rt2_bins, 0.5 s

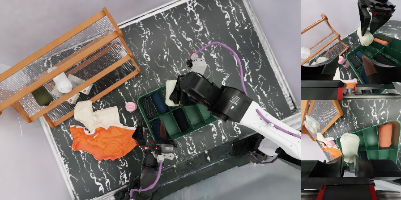R 350 -21 199, 43 27 -86, -29 -86 -42, 32. L 291 105 199, 87 -50 -2, -47 -81 -35, 83. Camera 349 85 898, 3 -1 -100, -38 -92 0

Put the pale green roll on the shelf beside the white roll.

0 130 145 137 143 131 101 185 143 97 126 134 127 116 21
